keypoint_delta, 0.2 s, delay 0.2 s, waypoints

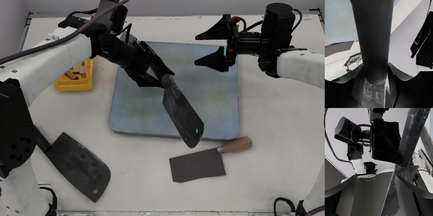R 84 511 408, -99 6 9, 2 92 -40, 64. L -10 566 362, 72 69 4, 55 -61 57, 38. Camera 736, -2 90 43, 100 3 0

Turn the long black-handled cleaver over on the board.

R500500500500497504500504499 L506480512501493469544451516
